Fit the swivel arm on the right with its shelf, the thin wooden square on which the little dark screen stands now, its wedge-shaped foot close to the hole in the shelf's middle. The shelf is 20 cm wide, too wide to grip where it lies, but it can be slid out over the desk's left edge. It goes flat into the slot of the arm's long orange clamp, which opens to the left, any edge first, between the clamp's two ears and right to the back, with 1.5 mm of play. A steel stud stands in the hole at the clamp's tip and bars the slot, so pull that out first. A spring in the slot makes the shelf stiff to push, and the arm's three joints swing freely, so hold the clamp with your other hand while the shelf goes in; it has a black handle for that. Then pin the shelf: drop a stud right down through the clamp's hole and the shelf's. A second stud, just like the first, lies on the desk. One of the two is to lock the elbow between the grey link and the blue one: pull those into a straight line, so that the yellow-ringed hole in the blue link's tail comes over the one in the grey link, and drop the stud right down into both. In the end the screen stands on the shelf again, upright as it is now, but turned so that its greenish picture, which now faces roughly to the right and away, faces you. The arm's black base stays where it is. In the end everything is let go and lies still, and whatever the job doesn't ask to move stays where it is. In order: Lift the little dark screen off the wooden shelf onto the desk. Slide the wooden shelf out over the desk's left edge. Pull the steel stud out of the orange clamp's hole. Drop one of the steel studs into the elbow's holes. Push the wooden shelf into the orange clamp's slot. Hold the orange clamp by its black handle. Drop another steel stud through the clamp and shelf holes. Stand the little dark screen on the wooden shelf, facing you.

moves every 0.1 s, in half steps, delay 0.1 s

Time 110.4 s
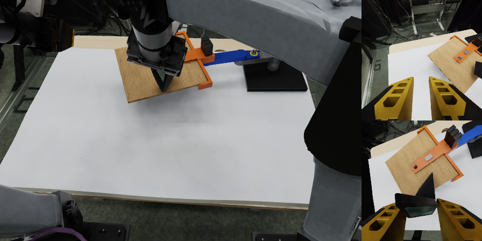C554 R484596353496586550595519475047 L433589369525566571595499468023

R504476538520520494490
R505466533523514495490
R504456531525512498490
R503454529523510499490
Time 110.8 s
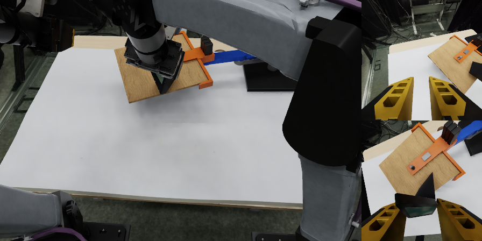C554 R483600355502587549593516468047 L433589369525566571595499468023

R503454529523510499490
R504454528523510499490
R503454529523510499490
R504456528522510500490
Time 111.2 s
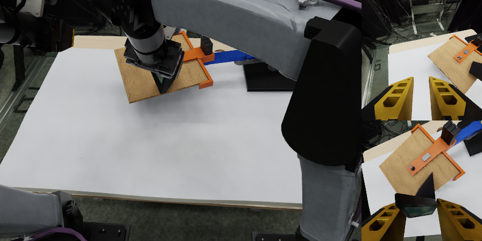C554 R483599355503587550593516467047 L433589369525566571595499468023

R505462523519508500490
R508476516512506497490
R508488512508504497490
R503490508
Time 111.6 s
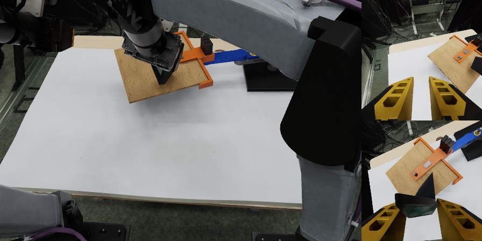C554 R483595358505583556592518465047 L433589369525566571595499468023

R502498503
hold
hold
hold
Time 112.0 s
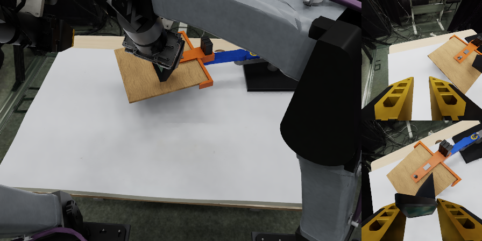C554 R484594358506582557592518465047 L433589369525566571595499468023

R498508501499500498490
R499516503497502495490
R499524506496502493490
R501528504495504492490
R507528503493504490490
R509522503495506492490
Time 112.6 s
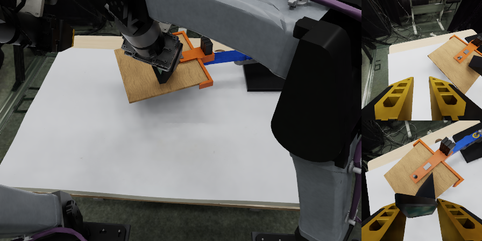C554 R483597360508583556592516464047 L433589369525566571595499468023

R512518504495506492490
R512518504495504492490
R511520502493504490490
R512520500493504490490
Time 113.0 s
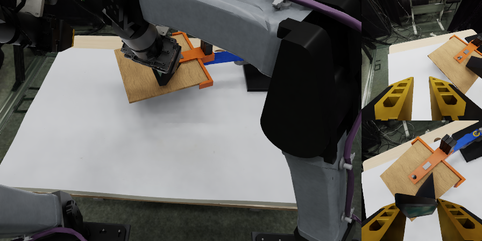C554 R482600360511583555592513462047 L433589369525566571595499468023

R511516498495504492490
R512512497496502493490
R511506495497502495490
R512504497
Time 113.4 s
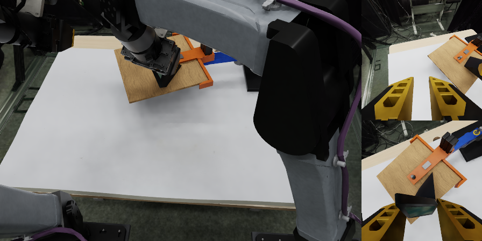C554 R482601361513583554591511461047 L433589369525566571595499468023

R511504495
R512504497
R509504496
R507504496
R505504497
R503504498
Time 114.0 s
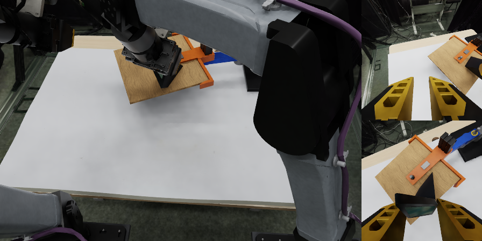C554 R483601361514583554591510461047 L433589369525566571595499468023

R503504498
R502504499
R502504499
R502504499
R502504499
R501504497
R502504499
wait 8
R500500500500500500539
R500498500500500500539
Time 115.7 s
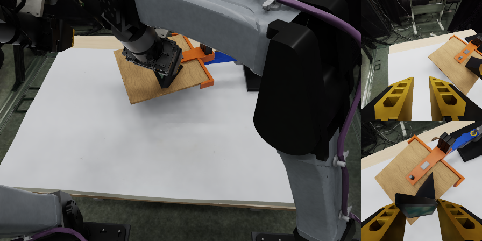C554 R483602360514583553591509461053 L433589369525566571595499468023

R498498501500500500526
R497498502
R500472500504500507500
R502448496510500512500
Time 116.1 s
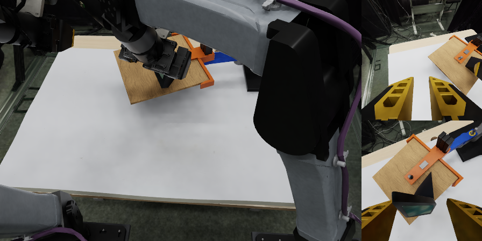C554 R484602360515584552592508461085 L433589369525566571595499468023

R507418493517500518500
R512388490521500525500
R527372475518494524500
R538372463513488520500
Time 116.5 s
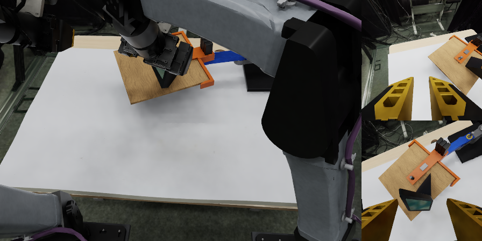C554 R485595359512582556591513461085 L433589369525566571595499468023

R564396437499472506500
R583422415485458491500
R593440398476448482500
R594446392471442478500
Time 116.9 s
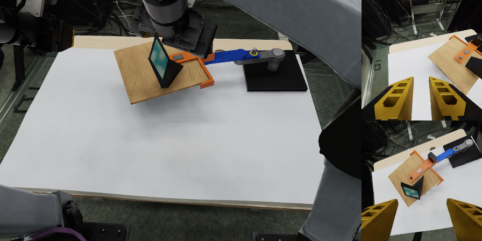C554 R495580351505582557594515470085 L433589369525566571595499468023

R581456401472446480500
R569466412473450482500
R548476430480460487500
R530478447485468495500
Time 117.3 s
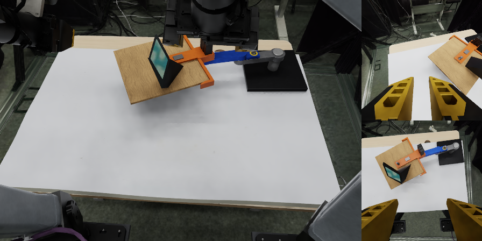C554 R508574339505589546599500489085 L433589369525566571595499468023

R515476464494476502500
R505474475500484507500
R499474484504488509500
R497474488505492511500
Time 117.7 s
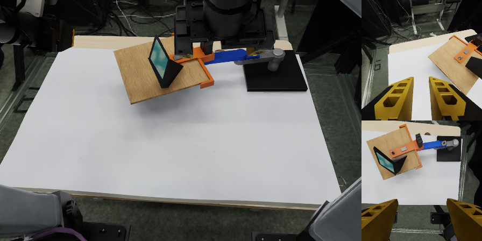C554 R511575335506591540600495498085 L433589369525566571595499468023

R495474489505492511500
R496474491505494511500
R497476492505494511500
R495482496504496509500
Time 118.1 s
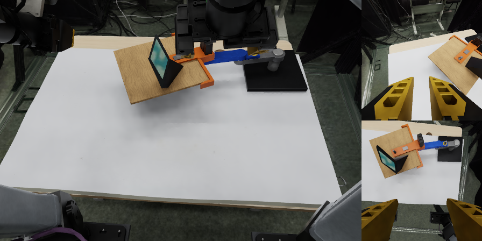C554 R511574334504591541600496500085 L433589369525566571595499468023

R496490501503498505500
R495496503
R498500504
R498500504
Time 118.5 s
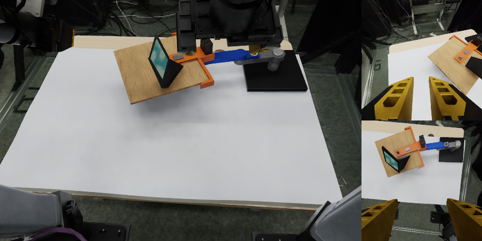C554 R512571333500591542600499502085 L433589369525566571595499468023

R498502504
R498502504
R498502504
R498502504
R498502504
R498502504
R498502504
R498500504
R498500504
R498500504
hold
hold
hold
R499502503
R499504503
R499504503
R499502503
R498502501
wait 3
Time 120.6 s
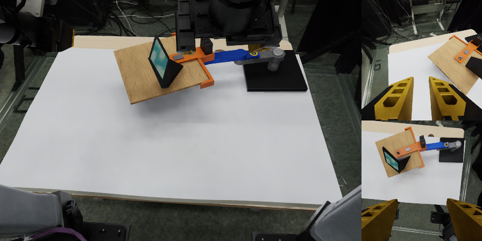C554 R511571333500591542600499502085 L433589369525566571595499468023

hold
hold
hold
hold
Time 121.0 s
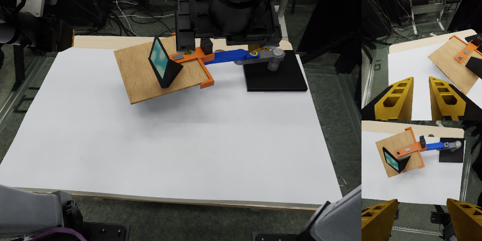C554 R511571333500591542600499502085 L433589369525566571595499468023

hold
hold
hold
hold
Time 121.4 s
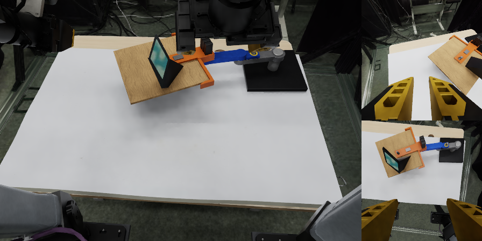C554 R511571333500591542600499501085 L433589369525566571595499468023

done
